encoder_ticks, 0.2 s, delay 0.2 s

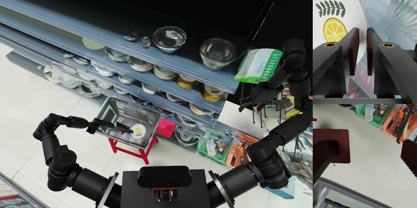R joints -58 11 126 -108 128 143 69, 322 -464 148, -2 1 -100, 1 -100 -1, 86. L joints 31 42 25 -78 -11 -15 38, 444 257 -437, 8 -53 -84, -11 83 -54, 9. Camera -95 13 962, 50 1 -86, -2 -100 -3
1384,2169,3486,822,3502,3670,2830,86,2399,2529,2332,1156,1919,1882,2482,9

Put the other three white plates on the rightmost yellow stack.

1384,2169,3486,822,3502,3670,2830,86,2291,2439,2398,1026,1964,1908,2424,0
